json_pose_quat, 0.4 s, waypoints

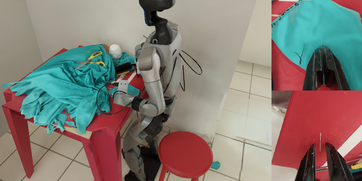R 159 -165 11, 1 -1 -100, 88 48 0, 14. L 158 49 10, 25 -73 -63, -95 -31 -2, 0. Camera -277 880 848, 31 -70 -64, -91 -41 0
{"right": {"position": [0.159, -0.165, 0.011], "rotation": [0.006, 0.512, 0.859, -0.004], "gripper": 0.014}, "left": {"position": [0.158, 0.049, 0.010], "rotation": [0.245, 0.730, -0.532, 0.351], "gripper": 0.000}}

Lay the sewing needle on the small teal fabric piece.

{"right": {"position": [0.157, -0.164, 0.010], "rotation": [0.001, 0.513, 0.858, -0.005], "gripper": 0.000}, "left": {"position": [0.158, 0.048, 0.010], "rotation": [0.246, 0.731, -0.532, 0.350]}}
